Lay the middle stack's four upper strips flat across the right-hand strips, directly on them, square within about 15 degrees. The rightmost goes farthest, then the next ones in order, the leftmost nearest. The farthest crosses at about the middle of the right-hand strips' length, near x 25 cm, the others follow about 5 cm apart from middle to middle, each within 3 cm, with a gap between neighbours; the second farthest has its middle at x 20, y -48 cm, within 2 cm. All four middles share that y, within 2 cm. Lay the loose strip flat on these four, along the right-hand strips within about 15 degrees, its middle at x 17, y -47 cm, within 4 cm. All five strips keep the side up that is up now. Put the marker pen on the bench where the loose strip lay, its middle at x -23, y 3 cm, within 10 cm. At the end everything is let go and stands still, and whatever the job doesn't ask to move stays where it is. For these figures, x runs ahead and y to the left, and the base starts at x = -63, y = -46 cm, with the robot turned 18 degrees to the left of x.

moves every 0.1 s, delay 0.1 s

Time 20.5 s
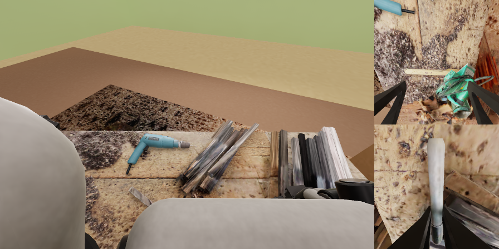C546 R589648284501600498479502598015e616524247 L397585302499600500498500400089e421501222

R451499510501468501490 L499498500
R449500507500468502490 L499498500
R449500507499468502490 L499498500
R450499506499468501490 L499498500
R450499505500467501490 L499498500
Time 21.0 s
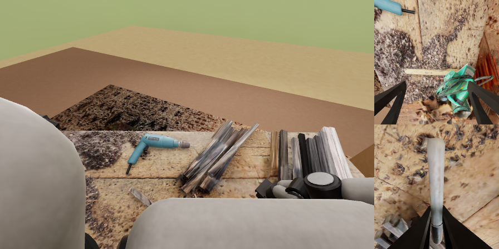C546 R567649288502600499431502573015e615532256 L397584303499600500498500400089e421501222

R450499502500467502490
R451499502500467501490
R453500501500468500490e483514536
R453501500500468500490e480514537
R453500501500467501490
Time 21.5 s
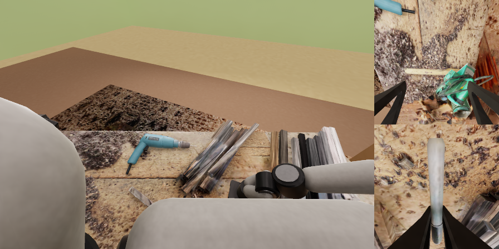C546 R543648288501600499403501525015e609540271 L397584302499600500498500400089e421501222

R452499502500467501490
R453499502500467500490
R452499501501467501490
R452499500501467501490
R452499500500468500490
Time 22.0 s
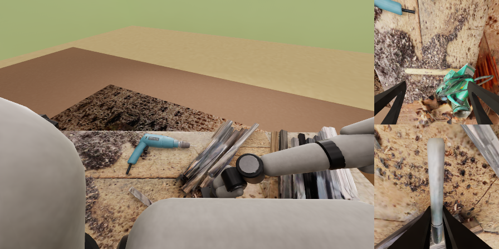C546 R521649288501600499405500468015e595548287 L397584302499600500498500400089e421501222

R451499500500468500490
R450498500500468501490
R455500498500470501490
R458502500500473501490
R467515498499479501490
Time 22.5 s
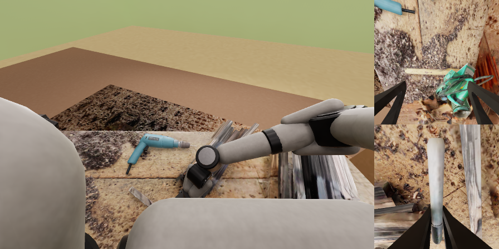C546 R501650289502600500434501425015e574555299 L397584302499600500498500400089e421501222

R473526498499484502490
R484532494498491501490
R494534493498496500490
R498526494
R499520495
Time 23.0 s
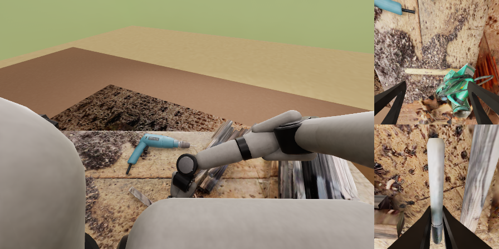C546 R494664290501600501445502416015e563563300 L397584302499600500498500400089e421501222

R497512495
R498509496
R499505496499500500517
R499502497499500500517
R500501497499500500515
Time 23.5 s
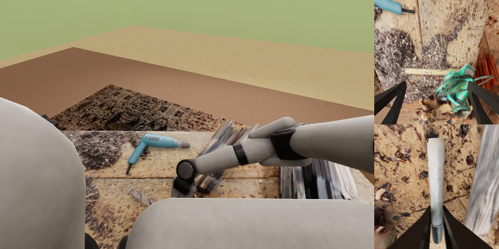C546 R493667289501600501445501416028e561567299 L397584302499600500498500400089e421501222

R500501497
R500501497
R500501497
R500501497
R500500497
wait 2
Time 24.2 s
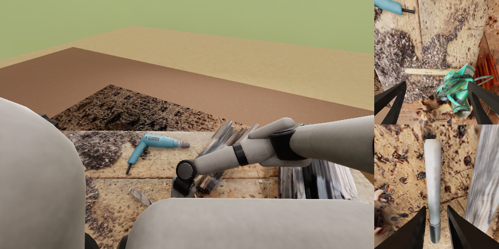C546 R493667289501600500445501416030e562566299 L397584302499600500498500400089e421501222

hold
R500493499
R500486500
R501467501
R502452503500501500500
R509449512501509500540
R518454517501516500540
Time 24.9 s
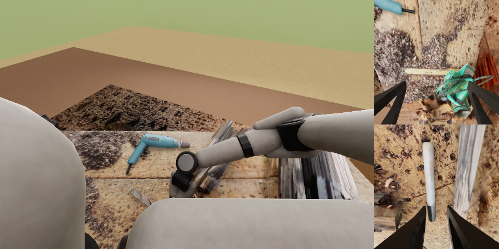C546 R493651288500600499443499418043e567558300 L397584302499600500498500400089e421501222

R529464523501525499540
R533469526501531499523
R536472528501533499512
R537472527500533499500
R536471528501533499500
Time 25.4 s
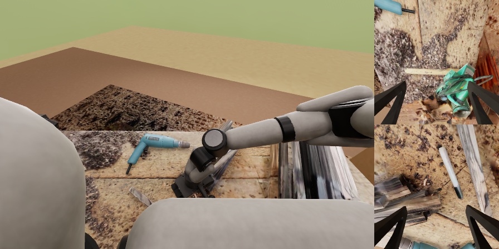C546 R508636298500600498410499456085e585544295 L397584302499600500498500400089e421501222

R535470527501533499500
R535470525500533500500
R535470526501533500500
R536470526501533499500
R535470525500533499500
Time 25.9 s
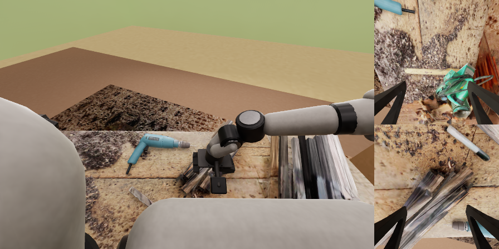C546 R524622310500600499401500512085e600532284 L397584302499600500498500400089e421501222

R533471524500531499500
R531473522501529499500
R524478517501523500500
R519481514500519500500
R513487509500512500500e501487492
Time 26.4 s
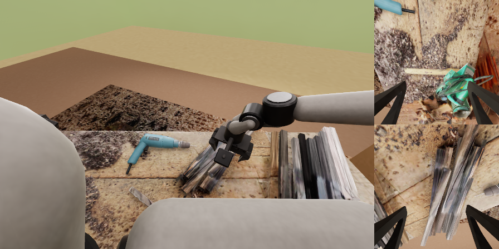C546 R537611320500600499417501555085e606523275 L397584302499600500498500400089e421501222

R508490505500507500500e499489495
R504495503501504500500
R502498503
hold
hold
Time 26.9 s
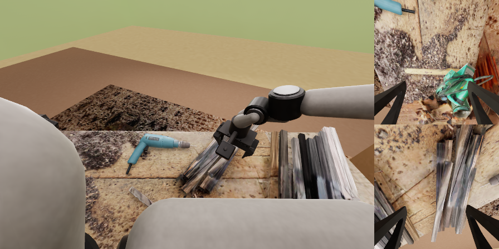C546 R539609321501600499420501560085e606520273 L397584302499600500498500400089e421501222

hold
hold
hold
hold
R503504505500500500460
R506508510500501500460
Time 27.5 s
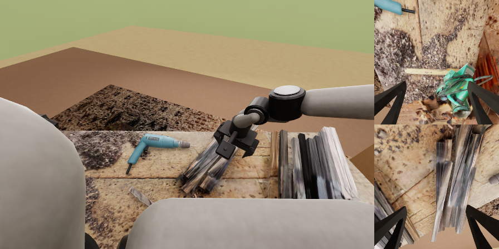C546 R539609322500600500421500561073e606522273 L397584302499600500498500400089e421501222

R514520522500502500472
R518529530500502500493
R525539540500503500500
R527544543499503501500
R528547545499503501500
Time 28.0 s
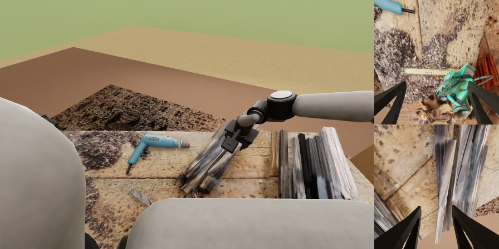C546 R552624338501600499425501566044e604530279 L397584302499600500498500400089e421501222

R527548544499502500500
R523545540500502500500
R520542537500502501500
R514534530499501501500
R512528524499501501500
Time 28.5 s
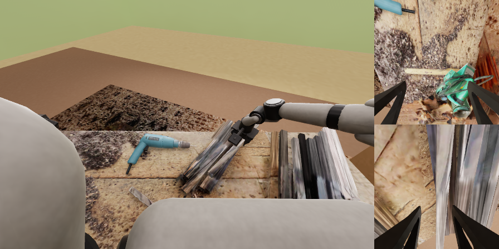C546 R567644359501600499430501571044e598545288 L397584302499600500498500400089e421501222

R504519515
R500513510500500501500
R498506504
R498501502
hold
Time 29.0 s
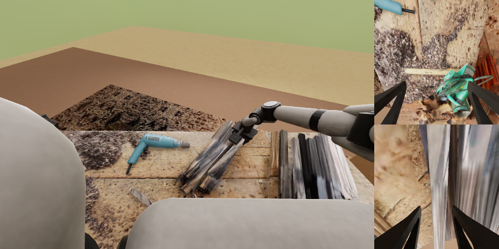C546 R569650363501600499430501572044e593552292 L397584302499600500498500400089e421501222

R498500501
R498499501
R498499501
hold
hold
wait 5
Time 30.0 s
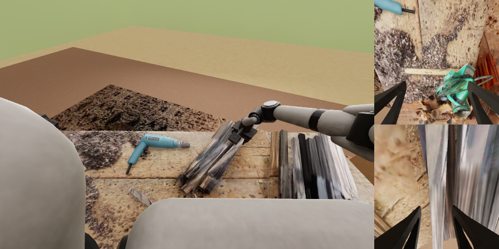C546 R568649364500600499430500571044e593552293 L397584302499600500498500400089e421501222

hold
R498505499
R496509499
R495515499
R497517500
R499517500
R499517499
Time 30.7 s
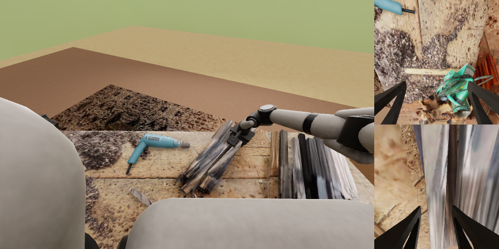C546 R568656363501600499430501571044e591556293 L397584302499600500498500400089e421501222

R498514500
R497511500
R497505500500500500460
R498501500500500500460
R500499500500500500470
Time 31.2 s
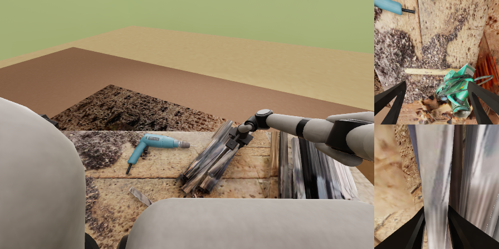C546 R567660363501600499430501571026e588559294 L397584302499600500498500400089e421501222

R500499501500500500475
R500499501500500500475
R500499500500500500475
R500491500
R500483500
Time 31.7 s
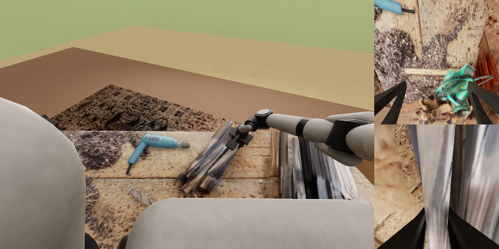C546 R567660363500600499429501571026e589557294 L397584302499600500498500400089e421501222

R498469501
R502457506
R503461507
R504472506
R502488501
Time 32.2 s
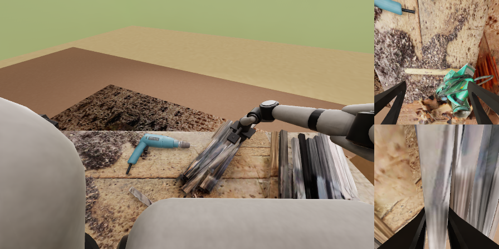C546 R566647364500600499429500570026e593551292 L397584302499600500498500400089e421501222

R500495499
R499497500
R499496501
R499496501
R500496501
R500496501
R499496501
R499496501
R499496502
R499496502
R499496501
R499496501
R505496499500503500490
R512496497501506500490
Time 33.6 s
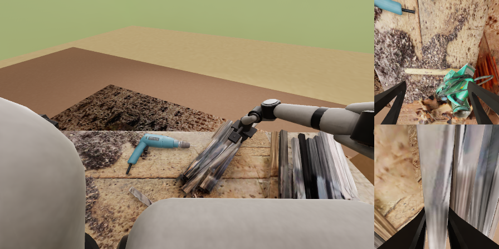C546 R567647363500600499429501571026e595550291 L397584302499600500498500400089e421501222

R530496492501513500490
R544496488500518500490
R561496483500523500490
R569497480501526500490
R572497478501528500490
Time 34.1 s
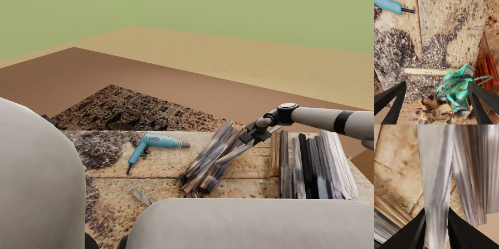C546 R588646356500600499454501589026e603546284 L397584302499600500498500400089e421501222

R572498477500528499490
R569497478500527500490
R568496480501527500490
R572495481501528499490
R574496479501529499490
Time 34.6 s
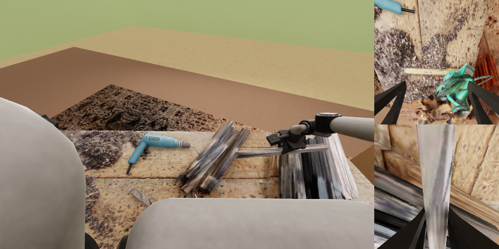C546 R621646344499600498498502600026e611543274 L397584302499600500498500400089e421501222

R572497479501528499490
R569498479500527499490
R557507482500523500490
R546515484500519500490
R523527489499511501490
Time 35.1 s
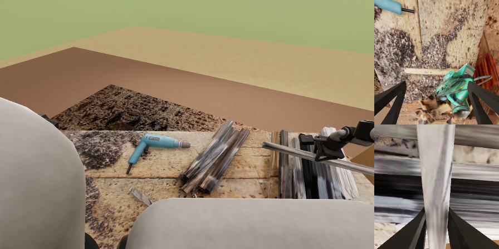C546 R655647335502600500541499591026e612547273 L397584303499600500498500400089e421501222

R502534497499503502490
R493530500
R493521502
R498510502
R504505500
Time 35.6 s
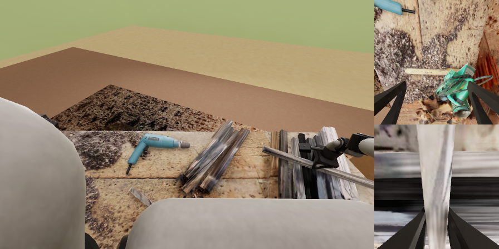C546 R654660334499600500543501590026e608557277 L397584302499600500498500400089e421501222

R502502499500501500514
R501501499500501500514
R500500499500500500513
hold
hold
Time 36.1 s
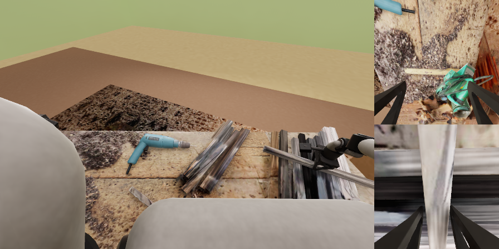C546 R655661335500600500543500590038e608558278 L397584302499600500498500400089e421501222

hold
hold
hold
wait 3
R500493500
R500487500
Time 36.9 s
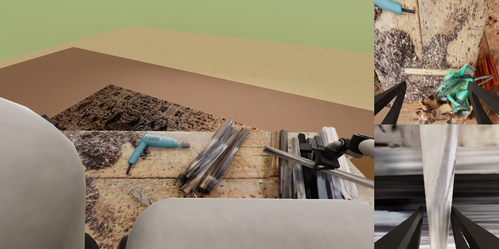C546 R654661333499600499543501590039e609556277 L397584302499600500498500400089e421501222

R501470502
R502456505
R493455507501497499510
R483462506501493499510
R461481506501487499506
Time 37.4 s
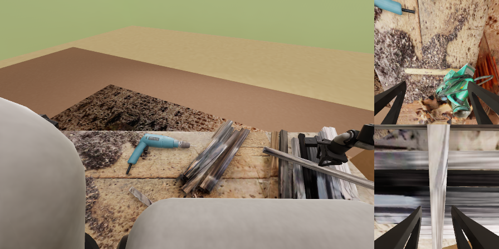C546 R651645333500600499539501592047e613544272 L397584302499600500498500400089e421501222

R445494509501483500500
R434500510501481500500
R434500511501480499500
R433498513501479499500
R435498513502479499500
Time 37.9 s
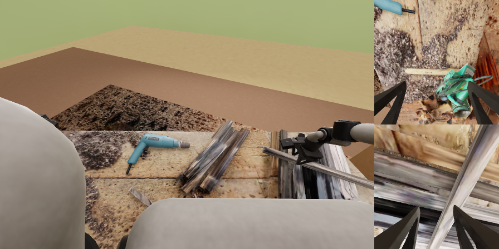C546 R620646336500600497508503600048e613537270 L397584302499600500498500400089e421501222

R430500512502478500500
R429501512501478500500
R430501512501479500500
R430500511501479500500
R428501509500478500500
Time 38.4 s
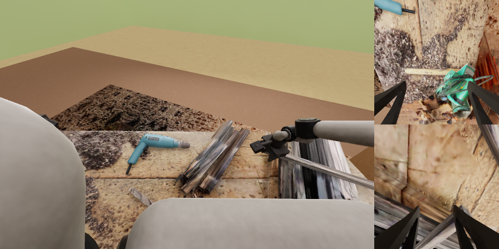C546 R586648340499600499472501596048e608539276 L397584302499600500498500400089e421501222

R428502509500478499500
R428501510501478500500
R427501509501478500500
R433501508500480500500
R437501507500481500500
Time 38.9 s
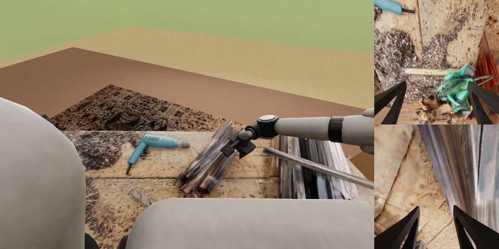C546 R552649344499600499440500580048e599546286 L397584302499600500498500400089e421501222

R453501507500486499500
R463500505500489499500
R476500504501492499500
R484500504501494499500
R493500503500497499500
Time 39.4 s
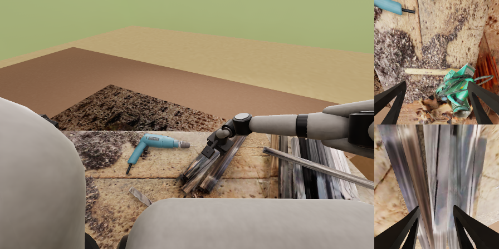C546 R535650346499600499427500568048e591550293 L397584302499600500498500400089e421501222

R499500502
R500499502
R500498502
R500499502
R500499502
R500498503
R500499502
R500499502
R500498502
R500498502
R500499502
R500498502
R502503504
R504507506501498500500
R503513505
